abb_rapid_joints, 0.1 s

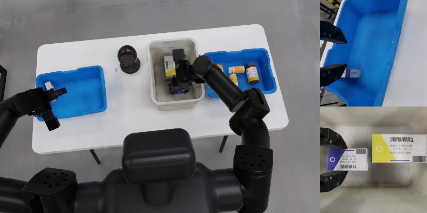R joints -51 -22 55 -62 -113 58 -64, 491 -132 59, 11 1 -99, 0 -100 -1, 46. L joints -49 70 -68 -86 -68 -31 -24, 513 412 115, 51 -7 -86, -22 95 -21, 45. Camera -43 -14 1296, 35 -2 -94, -10 -100 -2
T_ROB_R: MoveAbsJ [-50.7,-22.1,54.6,-61.9,-113.0,58.0,-63.8], vmax, fine, tool0;
T_ROB_R: g_MoveTo 46.3;
T_ROB_L: MoveAbsJ [-49.1,70.2,-67.6,-85.5,-67.7,-30.6,-24.1], vmax, fine, tool0;
T_ROB_L: g_MoveTo 45.3;

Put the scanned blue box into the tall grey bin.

T_ROB_R: MoveAbsJ [-52.2,-19.7,57.1,-54.9,-109.0,58.6,-57.8], vmax, fine, tool0;
T_ROB_R: g_MoveTo 0.2;
T_ROB_L: MoveAbsJ [-49.2,66.3,-68.5,-81.7,-68.7,-28.6,-34.2], vmax, fine, tool0;
T_ROB_L: g_MoveTo 43.9;
